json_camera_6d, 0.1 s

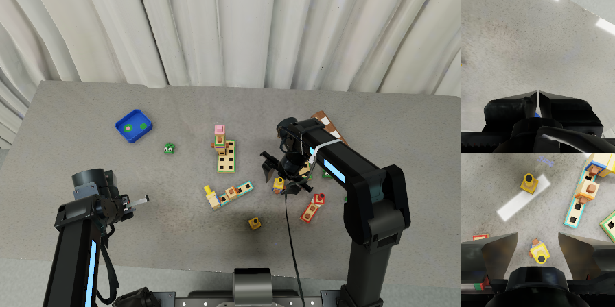R 136 99 840, -24 62 75, -74 -62 27, 53. L -290 151 747, -10 16 98, -95 29 -14, 2. Camera 936, -2 -43 -90
{"right": {"position": [0.136, 0.099, 0.840], "rotation": [-0.628, 0.489, -0.605, -0.740, -0.617, 0.269], "gripper": 0.053}, "left": {"position": [-0.290, 0.151, 0.747], "rotation": [0.305, 0.945, -0.119, -0.947, 0.289, -0.139], "gripper": 0.002}}

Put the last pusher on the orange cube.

{"right": {"position": [0.121, 0.123, 0.838], "rotation": [-0.726, 0.343, -0.596, -0.603, -0.734, 0.311], "gripper": 0.054}, "left": {"position": [-0.290, 0.151, 0.747], "rotation": [0.305, 0.945, -0.120, -0.947, 0.289, -0.139], "gripper": 0.003}}
